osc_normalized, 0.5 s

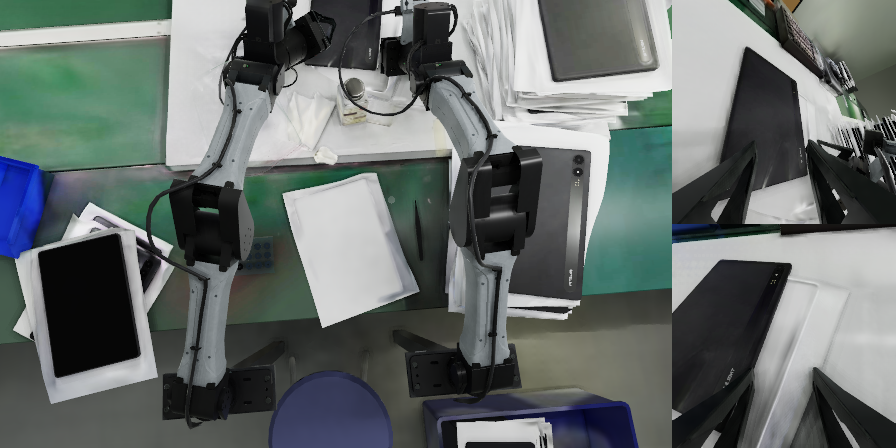R 663 -172 46, 75 14 -65, 11 -99 -9, 59. L 677 -13 96, 68 -57 -46, -13 -71 69, 53. Camera 145 1 766, 20 -2 -98, -8 -100 0

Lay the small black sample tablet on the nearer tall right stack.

[0.000, 0.000, 0.000, -0.001, 0.009, -0.004, -0.23, 0.067, 0.074, -0.098, 0.489, -0.197, 0.066, 0.03]
